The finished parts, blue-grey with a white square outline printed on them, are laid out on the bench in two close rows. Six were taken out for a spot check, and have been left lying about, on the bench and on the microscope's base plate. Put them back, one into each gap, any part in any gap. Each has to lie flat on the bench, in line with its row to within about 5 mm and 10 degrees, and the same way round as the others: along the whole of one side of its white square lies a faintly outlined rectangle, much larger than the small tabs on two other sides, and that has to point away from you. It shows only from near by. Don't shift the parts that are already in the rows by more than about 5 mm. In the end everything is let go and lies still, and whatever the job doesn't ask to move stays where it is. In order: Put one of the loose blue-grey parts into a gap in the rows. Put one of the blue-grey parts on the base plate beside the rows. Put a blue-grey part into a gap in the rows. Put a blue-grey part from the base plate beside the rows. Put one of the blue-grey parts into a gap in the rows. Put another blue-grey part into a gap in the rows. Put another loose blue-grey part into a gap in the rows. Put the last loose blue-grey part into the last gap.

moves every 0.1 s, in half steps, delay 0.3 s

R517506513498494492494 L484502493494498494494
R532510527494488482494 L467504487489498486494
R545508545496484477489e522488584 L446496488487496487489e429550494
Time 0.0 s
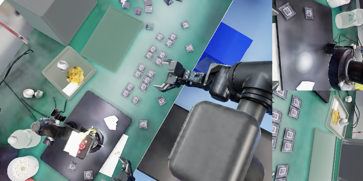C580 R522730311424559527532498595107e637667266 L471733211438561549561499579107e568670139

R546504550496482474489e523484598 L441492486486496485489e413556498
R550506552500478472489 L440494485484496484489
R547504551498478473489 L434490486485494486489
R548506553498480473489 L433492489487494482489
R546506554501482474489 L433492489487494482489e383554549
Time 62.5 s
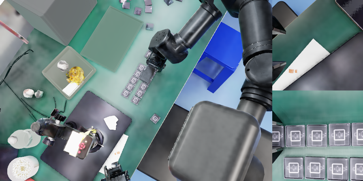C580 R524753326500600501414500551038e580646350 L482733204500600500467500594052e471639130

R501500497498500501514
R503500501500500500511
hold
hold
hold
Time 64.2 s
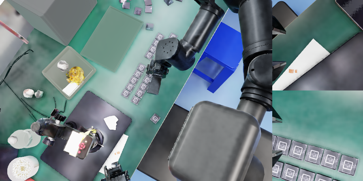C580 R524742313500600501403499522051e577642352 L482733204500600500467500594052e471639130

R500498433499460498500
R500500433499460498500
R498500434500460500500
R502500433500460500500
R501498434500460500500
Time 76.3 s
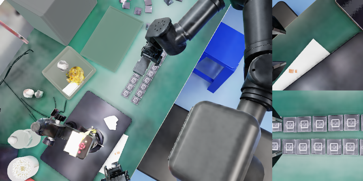C580 R518736330500600500414500551052e580638353 L482733204500600500467500594052e471639130

hold
hold
hold
hold
hold
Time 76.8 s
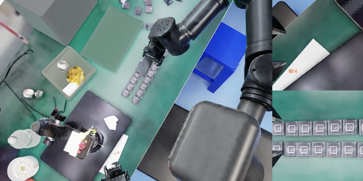C580 R520734329500600500414500551052e582637353 L482733204500600500467500594052e471639130

hold
hold
hold
hold
hold
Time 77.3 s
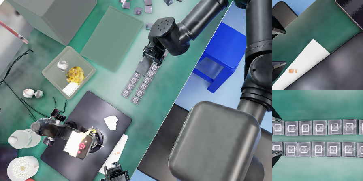C580 R520734329500600500414500551052e582637353 L482733204500600500467500594052e471639130

hold
hold
hold
hold
hold
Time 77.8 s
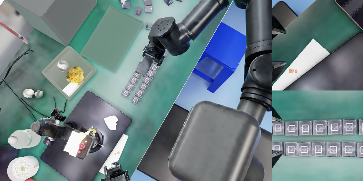C580 R520734329500600500414500551052e582637353 L482733204500600500467500594052e471639130

done
